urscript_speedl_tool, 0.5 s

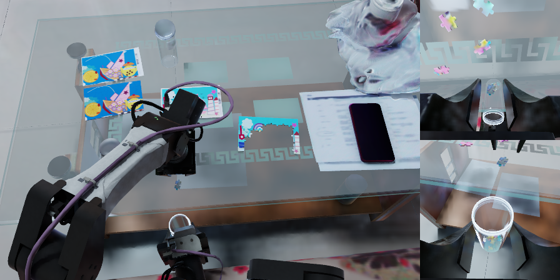R -73 831 227, -24 13 96, 97 -2 25, 51. L -82 771 350, -2 94 33, 100 1 2, 34. Camera 794, -1 87 49, 100 1 0

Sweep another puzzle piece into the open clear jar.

speedl(in_tool([0.000, 0.000, -0.001, 0.00, 0.00, 0.00]), a=5) # right
rq_move(139) # right
speedl(in_tool([0.000, 0.000, 0.000, 0.00, 0.00, 0.00]), a=5) # left
rq_move(163) # left
